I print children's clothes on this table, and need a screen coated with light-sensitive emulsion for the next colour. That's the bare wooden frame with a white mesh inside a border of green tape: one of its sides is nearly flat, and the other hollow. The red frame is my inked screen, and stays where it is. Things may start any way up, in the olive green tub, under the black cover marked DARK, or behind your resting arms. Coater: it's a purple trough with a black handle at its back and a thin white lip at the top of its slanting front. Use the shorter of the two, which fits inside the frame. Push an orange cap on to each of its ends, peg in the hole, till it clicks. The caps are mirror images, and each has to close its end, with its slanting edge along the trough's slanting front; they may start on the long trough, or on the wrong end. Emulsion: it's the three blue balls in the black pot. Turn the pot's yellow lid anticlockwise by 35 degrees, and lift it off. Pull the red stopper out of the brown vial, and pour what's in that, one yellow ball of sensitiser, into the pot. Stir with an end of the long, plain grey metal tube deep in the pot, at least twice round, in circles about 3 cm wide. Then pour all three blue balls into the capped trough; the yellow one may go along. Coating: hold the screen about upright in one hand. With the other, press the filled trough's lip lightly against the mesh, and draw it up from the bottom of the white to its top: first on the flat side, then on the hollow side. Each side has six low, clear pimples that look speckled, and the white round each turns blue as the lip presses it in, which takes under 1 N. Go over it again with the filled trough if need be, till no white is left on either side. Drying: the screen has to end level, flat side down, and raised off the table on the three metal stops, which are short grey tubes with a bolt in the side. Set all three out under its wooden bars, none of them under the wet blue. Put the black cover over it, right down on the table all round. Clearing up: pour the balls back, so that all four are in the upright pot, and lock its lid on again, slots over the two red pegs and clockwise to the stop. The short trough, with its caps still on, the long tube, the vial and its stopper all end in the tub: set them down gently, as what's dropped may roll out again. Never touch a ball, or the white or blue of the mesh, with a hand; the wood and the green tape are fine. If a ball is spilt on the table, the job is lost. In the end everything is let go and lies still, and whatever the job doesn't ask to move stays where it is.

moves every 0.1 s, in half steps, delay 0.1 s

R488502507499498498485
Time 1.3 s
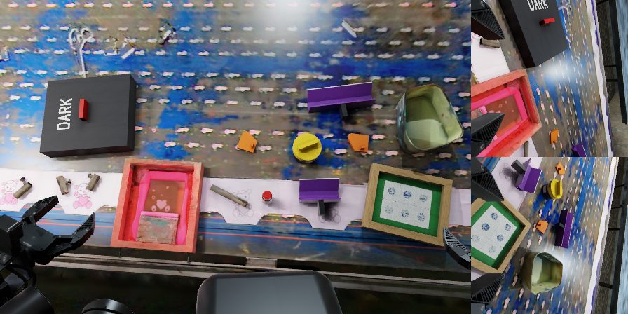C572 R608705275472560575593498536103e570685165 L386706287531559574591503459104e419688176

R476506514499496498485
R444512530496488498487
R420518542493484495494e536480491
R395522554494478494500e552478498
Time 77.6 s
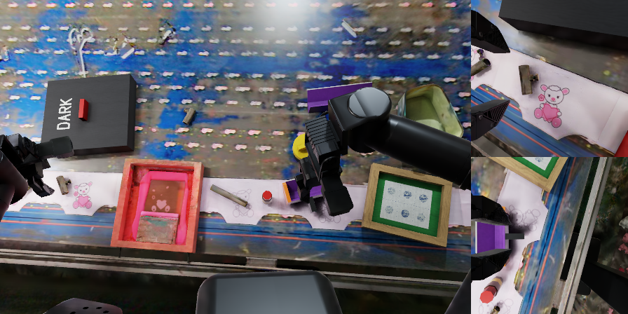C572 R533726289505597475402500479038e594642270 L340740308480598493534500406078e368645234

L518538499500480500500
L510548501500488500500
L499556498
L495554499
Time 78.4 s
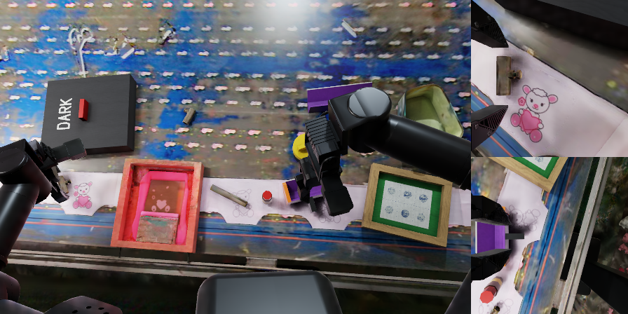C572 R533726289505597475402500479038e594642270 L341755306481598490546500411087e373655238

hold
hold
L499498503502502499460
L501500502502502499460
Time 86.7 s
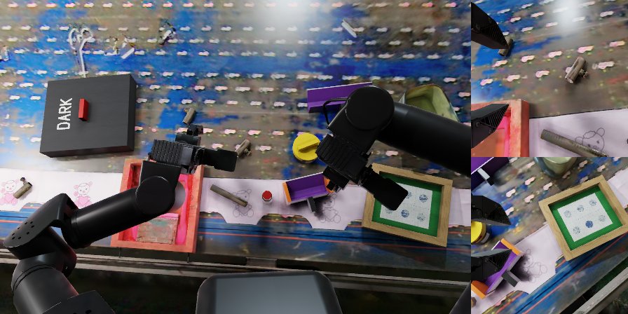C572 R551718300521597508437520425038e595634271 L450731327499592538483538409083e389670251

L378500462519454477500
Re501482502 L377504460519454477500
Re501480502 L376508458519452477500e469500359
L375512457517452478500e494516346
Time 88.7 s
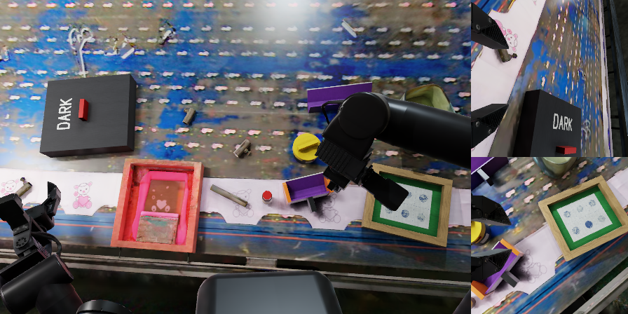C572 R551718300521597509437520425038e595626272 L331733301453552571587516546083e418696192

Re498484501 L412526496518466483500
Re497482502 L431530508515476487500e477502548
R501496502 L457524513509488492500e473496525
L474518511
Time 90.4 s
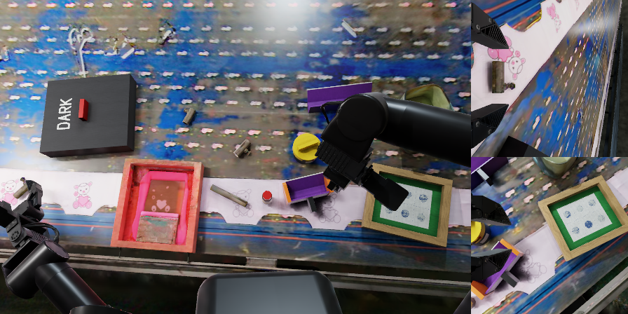C572 R551718300521597508437520425038e594624272 L310747303439548563572500570083e415698209

L487522517e473490513
L492510507
L497506502
hold
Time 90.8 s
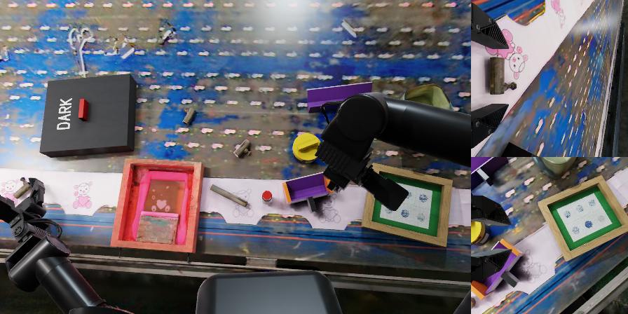C572 R551718300521597508437520425038e594624272 L308752306439549563572500569083e411697212

hold
hold
hold
L499500498500498500460
L499500498500498500460
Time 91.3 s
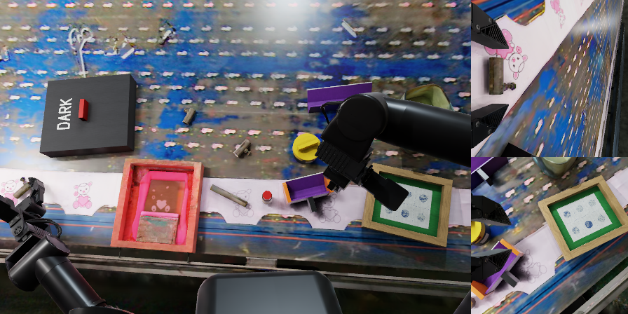C572 R551718300521597508437520425038e594624272 L308752306439548563572500570080e411697213

L500500500500500500460
L503500501500500500460
L503500501500500500460
L503500501500500500460
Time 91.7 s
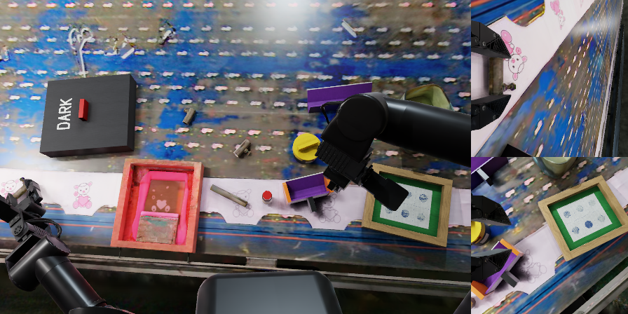C572 R551718300521597508437520425038e594624272 L307752306439548562571500570057e411697213

L502502499500500500460
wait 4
L500492500
L500484500
L503468501
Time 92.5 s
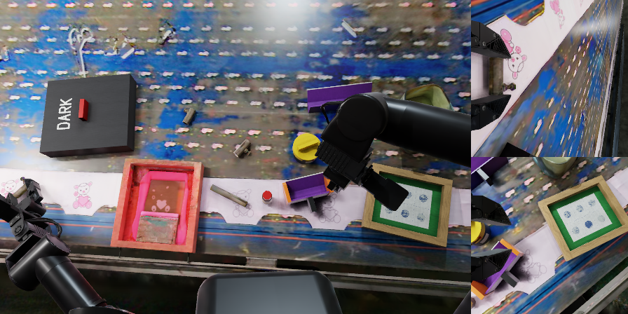C572 R551718300521597508437520425038e594624272 L308751307439548563572500570057e411697212

L507456500499502498490
L531450510500508500490
L554448517501514502490
L589464529500520500490e510498453
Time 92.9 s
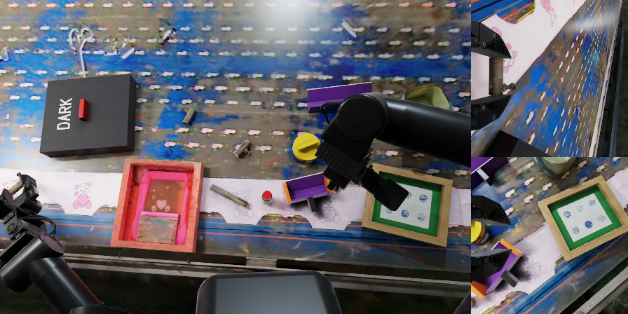C572 R551718300521597508437520425038e594624272 L312742308441548565574500567057e412697209

L610470538498526501490e508496449
L622480538496530500490
L624480539497530499490
L629486543500530500490
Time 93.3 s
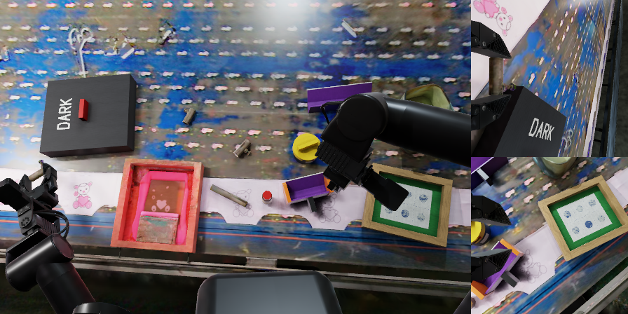C572 R551718300521597508437520425038e594624272 L334735317454549574585500553057e414697201

L629490543500530500490
L632496544497530499490e489490474
L629496543498530501490e482488481
L629498543498532501490
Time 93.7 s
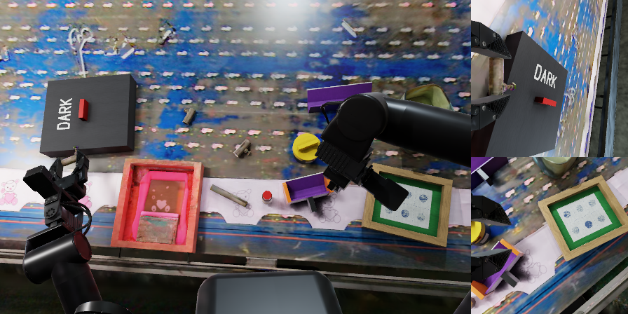C572 R551718300521597508437520425038e594624272 L360733326471549582594500534057e415696197

L629500543500532500490
L628500546498532501490
L629500548498532501490
L630494549500532500490
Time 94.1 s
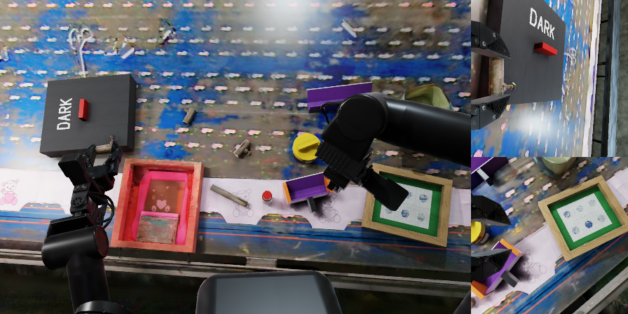C572 R551718300521597508437520425038e594624272 L386734335489550586599500512057e413696198

L630494549500530500490
L629494550500530500490
L631494551502532499490
L626496550501530502490
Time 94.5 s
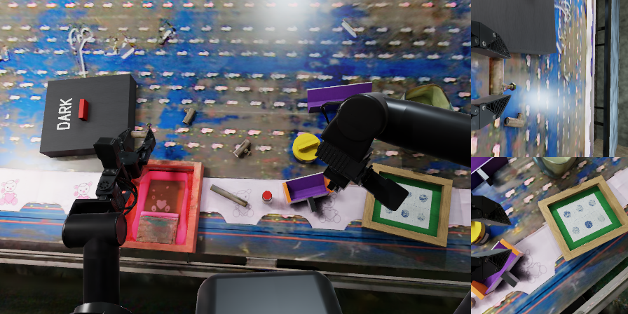C572 R551718300521597508437520425038e594624272 L413734345508550586600500491057e412697205

L626496550501530502490
L629494550500532500490
L627496551500530500490
L627500551500530500490
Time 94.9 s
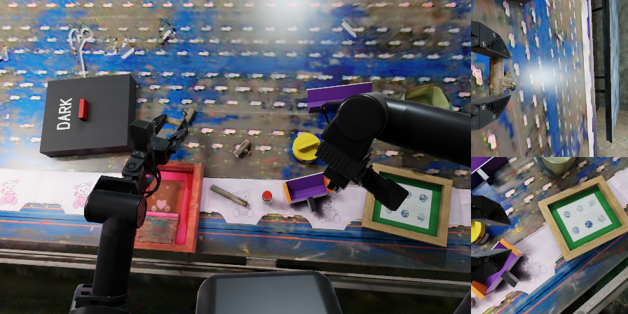C572 R551718300521597508437520425038e594624272 L439734354526550582595500470057e412697217

L629502550502530499490
L627504551503530501490
L630510552500530500490
L628512553500530500490
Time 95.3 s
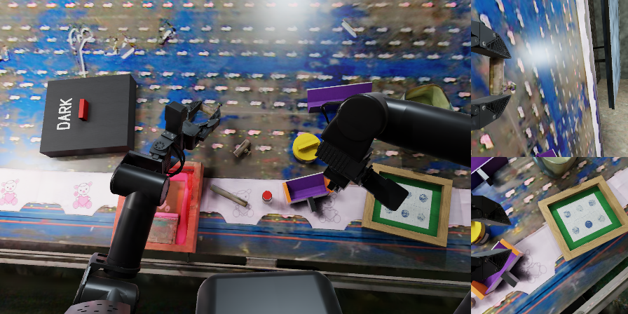C572 R551718300521597508437520425038e594624272 L465737363543550575586500450057e416697232

L625514552502530499490
L601522543502524499490
L580530534500518500490
L545526522500510500490
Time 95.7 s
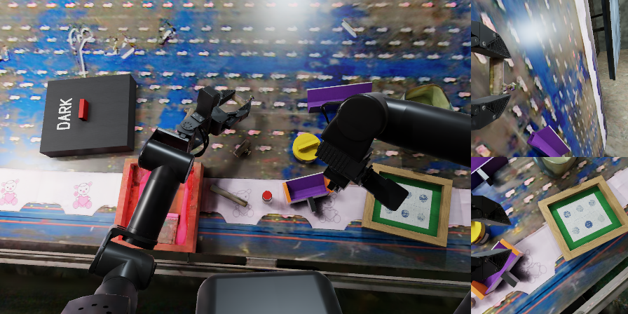C572 R551718300521597508437520425038e594624272 L488742371557550565575500434057e425694248

L523518512
L506510506
L504504500e495496507
Le491496505
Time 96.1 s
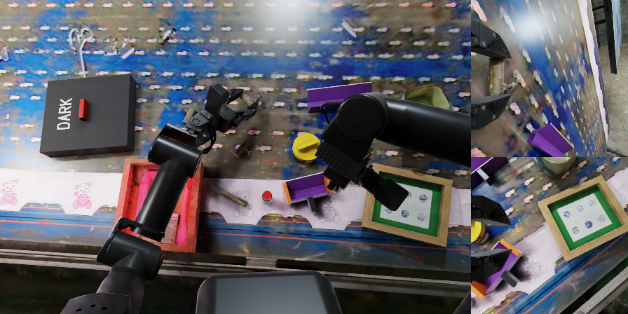C572 R551718300521597508437520425038e594624272 L492745373559550564573500432057e429692252

L494500501
L495498503
hold
hold
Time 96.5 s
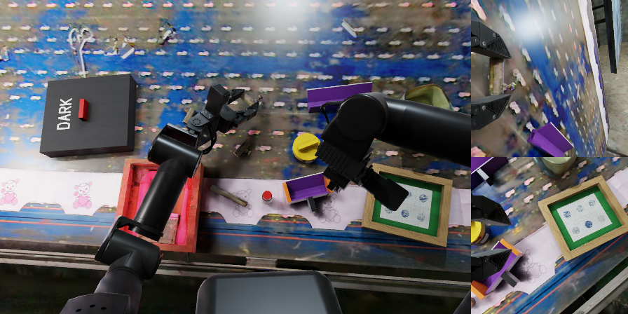C572 R551718300521597508437520425038e594624272 L492745373559550563573500432057e428692253

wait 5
L500512500
L500522500
L503534498
L506536499
L505526497
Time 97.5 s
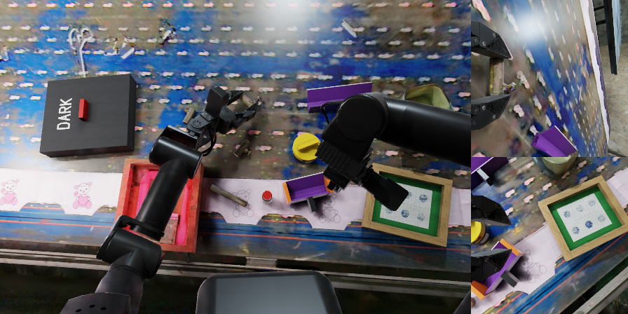C572 R551718300521597508437520425038e594624272 L492750374559550564574500432057e429691254

L505514497e494492510
L506504499e492492509
L497504499
hold
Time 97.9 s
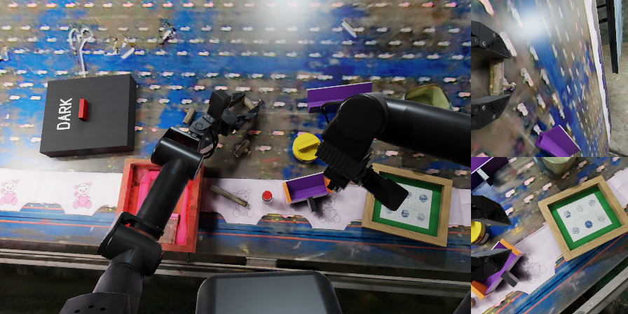C572 R551718300521597508437520425038e594624272 L493752373559550564573500432057e429690255

hold
hold
hold
L500500500499500498526
L500500500499500498526
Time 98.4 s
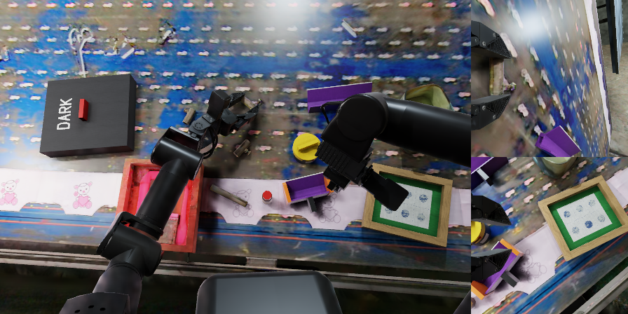C572 R551718300521597508437520425038e594624272 L492752373559550564573500432057e429690255

L500500500500500500523
L500500500498500501511
hold
hold
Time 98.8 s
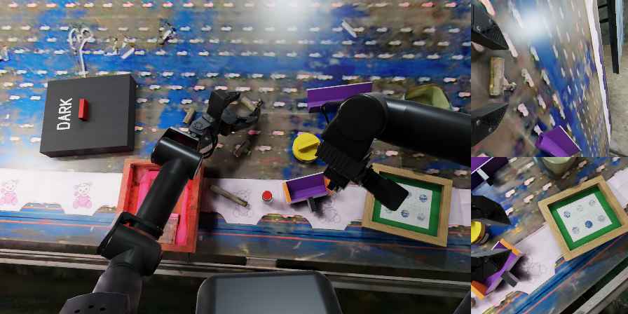C572 R551718300521597508437520425038e594624272 L492752373559550563573499432082e429690255

hold
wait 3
R498500504501508502500 L498494497
R494500510501516502500 L493488492
R491498521504536502500 L487476482
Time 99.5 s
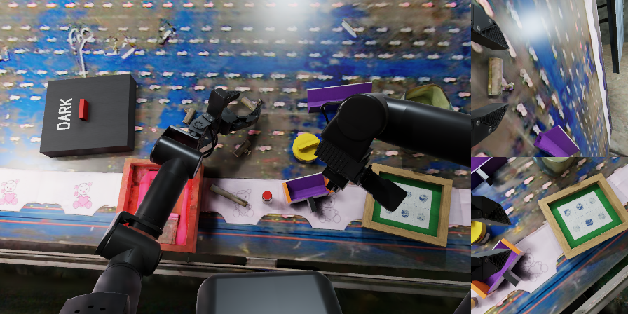C572 R550718300521598508434520427038e594623272 L492751373559550563573499432082e427690255

R488496530505554504500 L480468474500502500500
R487496538506566506500 L495462455502512499500
R485496541508574507500 L509462439502522499500
R483496542507576508500 L533466418500536500500
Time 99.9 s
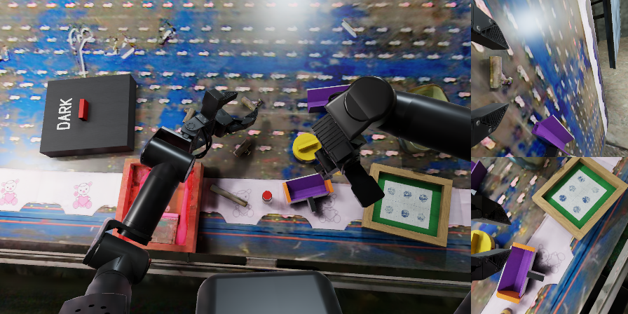C572 R546718306519598503410518461038e594622272 L491743367563549560569499428082e420691250

R485496541506576506500 L553468404500544500500
R482498541506576506500e516532491 L563470401502548499500
R480500537505576509500e516538491 L566472399502552499500
R472502532504576511500 L567472404502550499500
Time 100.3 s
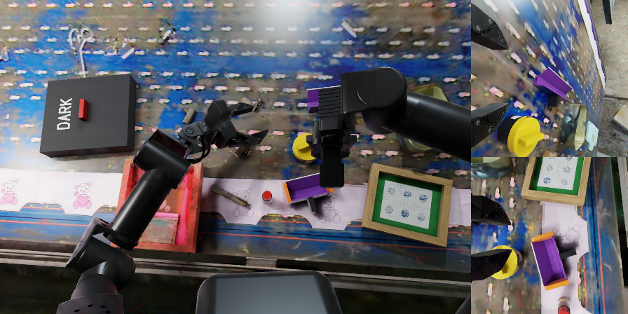C572 R542716315514599499402514516038e596625271 L503736347580548537542499409082e413690248

R476498535505574509500 L567470413503548498500
R476498535505574509500 L562488432502538499500
R474498536507574508500e495532503 L556504454502526499500
R471504533507570508500e488538507 L542512473502514499500
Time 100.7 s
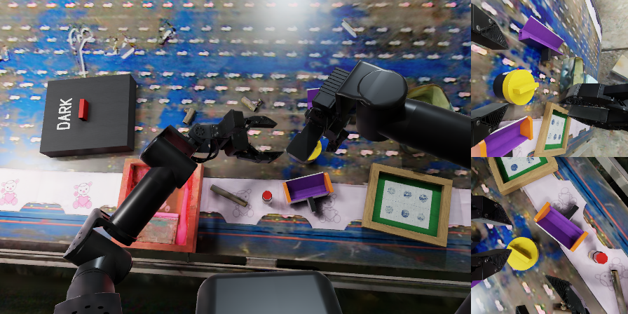C572 R538715323507600497426507567038e596629271 L515732331587547511513500401082e413688251

R469510527504566511500 L529516490500506500500
R477522520502550508500 L515512498e521508500
R483530514503534505500 L508504498e514506496
R491532508501518502500 L503500498
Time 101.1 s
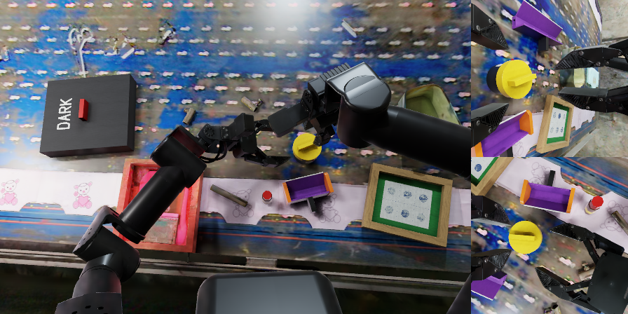C572 R533718329501600500460501592038e593634272 L520734329588547508508501400082e417689253

R498528501498506501500 L502504496
R500516500 L502504496
R502508499 L502504496
L501504497
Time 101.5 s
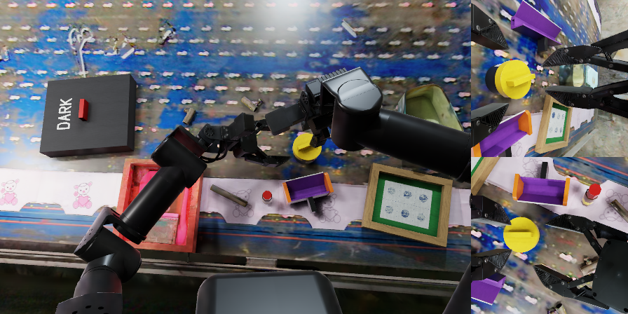C572 R532722329500600500465500594038e591637273 L520734329588547508508501400082e417689253

L501504497
hold
hold
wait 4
R499514498 L510508497499500498518
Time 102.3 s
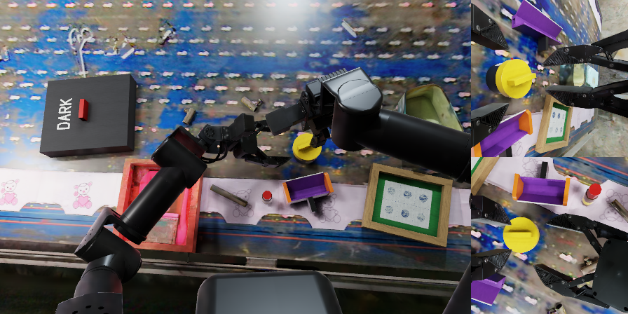C572 R532722329500600499465501594038e591638273 L520735329588547508508500400082e418689252

R500526496502502499500 L518518494499500498518
R502548492 L531538494499500498514
R501566490 L541550495500500500506
R503568489 L547556498
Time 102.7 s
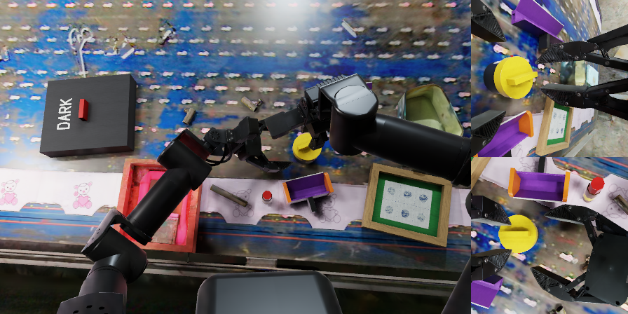C572 R532728329500600501466499594038e591640273 L524740328588546507509500400100e422690253

R502560492 L549552504
R502540496 L544546504
R502526496 L540540505
R502510499 L526526506
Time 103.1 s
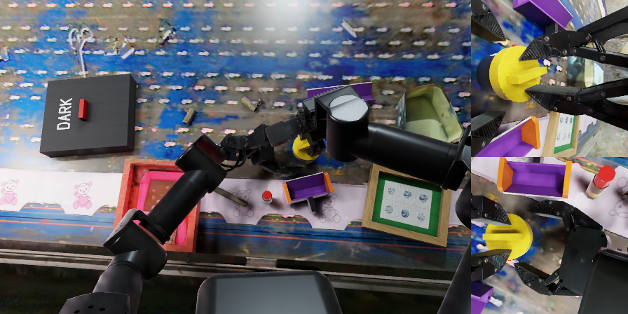C572 R532738328500600500466500594038e589645272 L533751328588547507508499400100e432691255

R499504498 L516514504
L507502505
L505498504e500492512
L500498504e497492511
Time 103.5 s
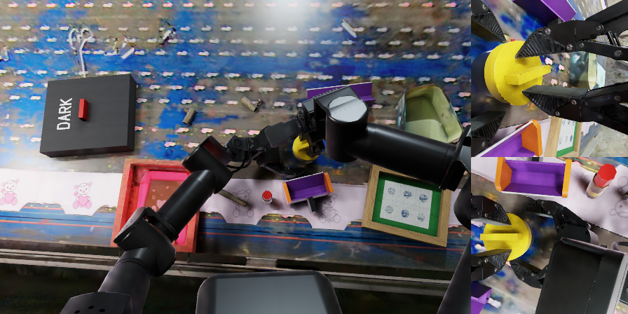C572 R532739328500600500466500594038e589645272 L536754328588546507508499400100e436690256

L494500506
L494500506
L498498504
L498500504
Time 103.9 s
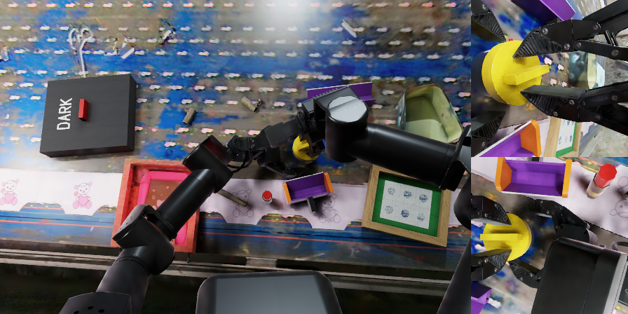C572 R532739328500600500466500594038e589645272 L536754328588547507508499400100e436690257

L498500504
L498500504
L500498504
L500498504
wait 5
R500500500499500498461 L500500500500500500460
R500500500499500498461 L500500500500500500460
R501498502500500500471 L500500500500500500460
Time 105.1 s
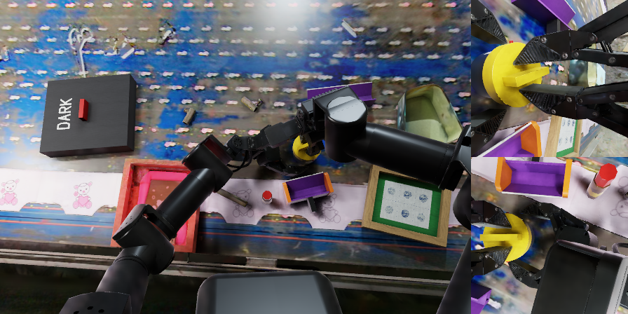C572 R532739328501600500466501594019e589645273 L536754328588547507508500400087e436690258

R502498503501500502490 L500500500500500500460
R501498502500500500491 L499500498499502498460
R501498502502502499491 L499500498500502500460
L500500500500500500460
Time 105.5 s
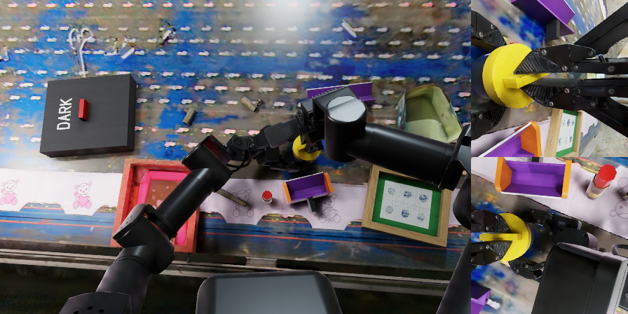C572 R532739328501600500466501594010e588645273 L536754329588546507508500400072e436689258

hold
hold
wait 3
R501500502500490500490
R501500502500480500490
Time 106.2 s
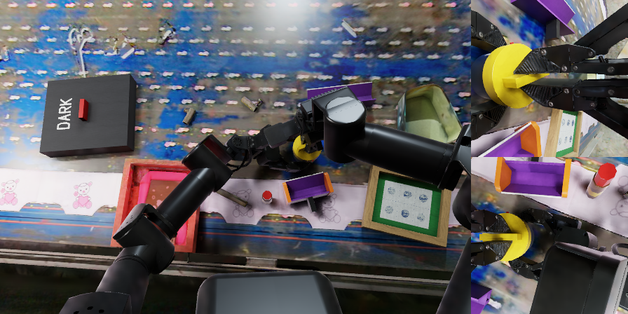C572 R532739328501600500465500594010e588645273 L536754329588546507508500400072e436689258

R503500501500470500490
R503500501498462501490
R503500501498460501490
R503500501500460500490
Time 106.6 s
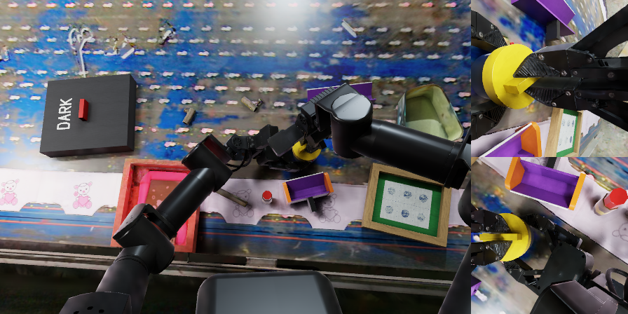C572 R532739328500600500444500583010e589644273 L536754329588546507508500400072e436689258

R503500501499460498490
R503500501499460498490
R503500501500466500490e497504502
R503500501500474500490e496506500
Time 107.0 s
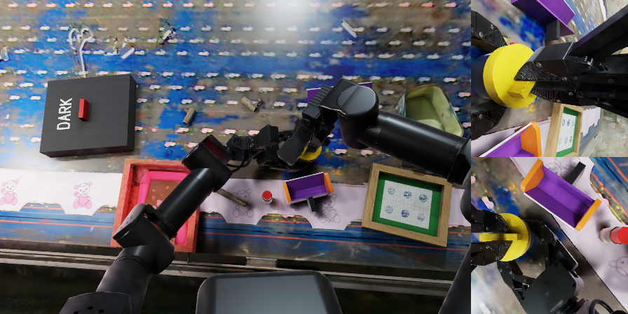C572 R532739328501600500422500563010e589642273 L536754329588546507508500400072e436689258

R501498502498488501490
R501496502
R501486502
R501476502
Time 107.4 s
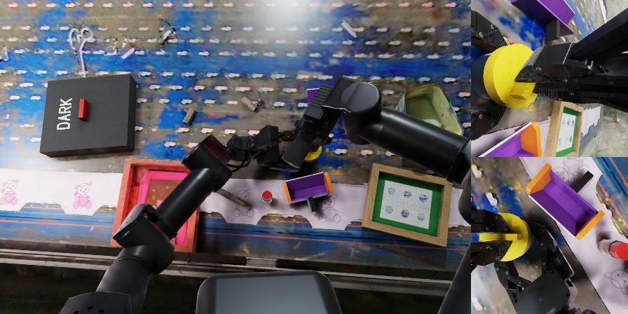C572 R532739328500600500417500556010e589642273 L536754329588546507508500400072e436689258

R499464503
R499458503
R499458503
R499464503
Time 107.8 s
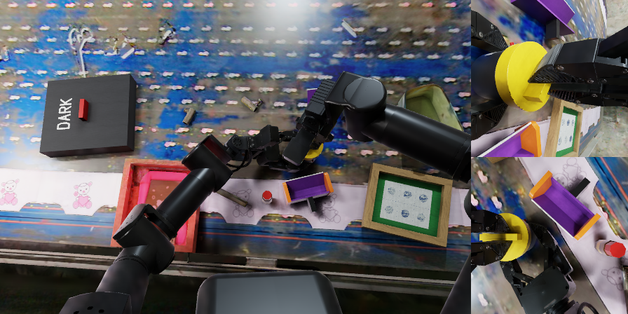C572 R532733328501600500417501556010e590640273 L536754329588546507508500400072e436690258

R499478503
R498490501
R499496498
hold
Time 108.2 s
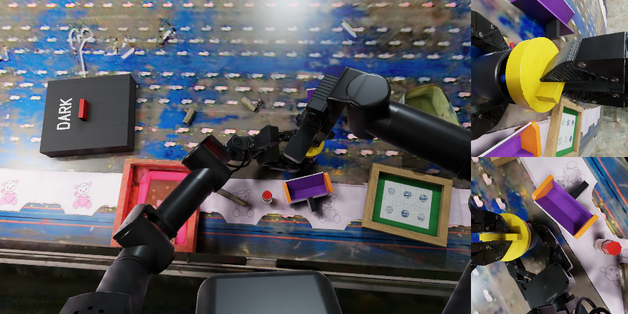C572 R532730328500600500417500556010e591638273 L536754329588546507508500400072e436690258

hold
hold
hold
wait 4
L500500500500500500526
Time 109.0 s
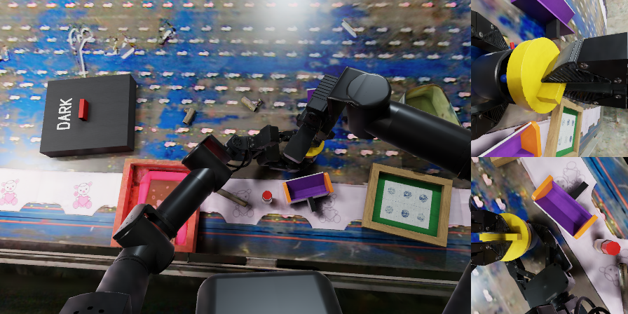C572 R532729328500600500417500556010e591638273 L536754329588546507508500400072e436690258

L500500500500500500526
L500500500500500500524
L500500500500500500512
hold
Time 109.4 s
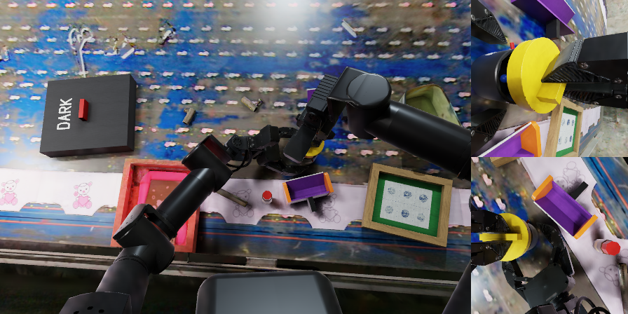C572 R532729328500600500417500556010e591638273 L536754329588546507508500400096e436690258

hold
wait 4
R500492500 L495494499
R500484500 L490490499
R502466503502502499490 L478478499
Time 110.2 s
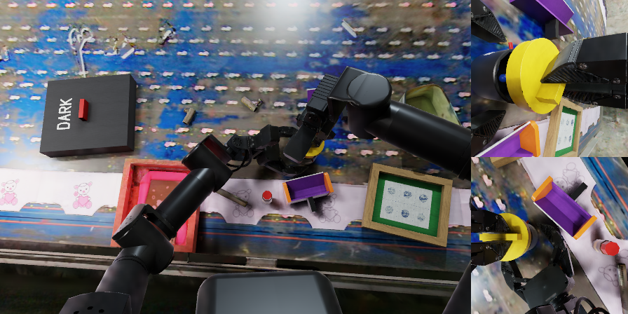C572 R532728328500600500417501556010e592638273 L536753328588546507508500400098e435690257

R506452503 L468470497
R524442509500514500490 L455460498
R540442514501524502490 L447456496498498501500
R562462519503534501490 L426454499496492500500
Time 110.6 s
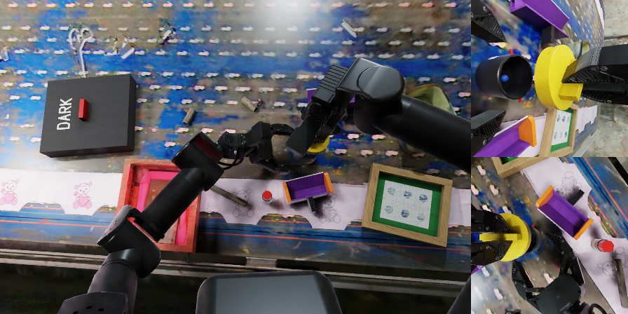C572 R536719328501600499421501562010e595634271 L529746328588546507508499400098e426690255

R577480518502540499490 L411456498494488497500
R581516516502540499490e533522469 L388462502490482499500
R574542515503538501490e524536474 L376464502487478498500
R555584503498532501490 L372462503487478498500
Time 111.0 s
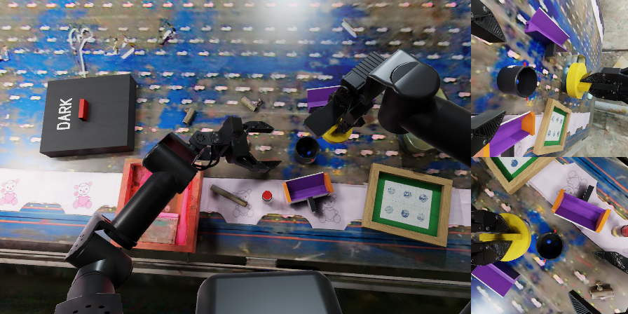C572 R550717333501600502441499581010e601635266 L511736329588545513518492402098e410688248

R549606504497526499490 L370466499486478499500
R534612499497516499490 L369464502487478498500
R523608496497512499490 L369466502488478500500
R510578494497506499490 L369466502487478501500e443472445
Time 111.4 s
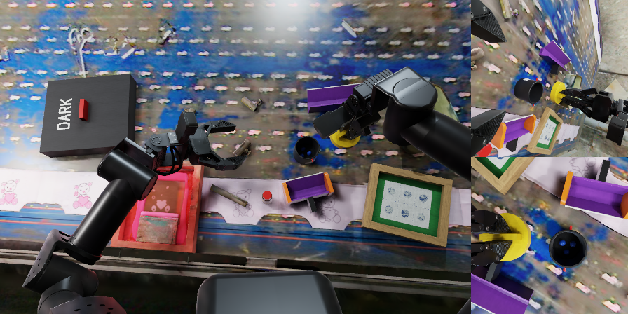C572 R559735335500600502455498589010e602642264 L486727330587544522533482407098e394683239

R505550493e489534497 L371464501486478499500e451472447
R501524497e494522497 L386466499487478498500
R497514495 L396476500488482500500
R498506497 L427484498493488500500
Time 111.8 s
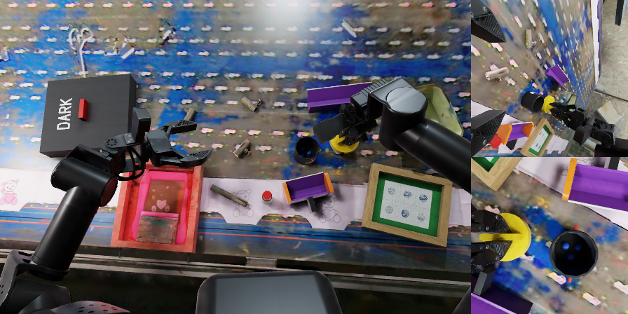C572 R560743334501600501456500590010e600647264 L462719330584545531546473415098e384677230

R499504498 L453490499496492500500
R499504498 L479498496
R499504498 L492500498
R499504498
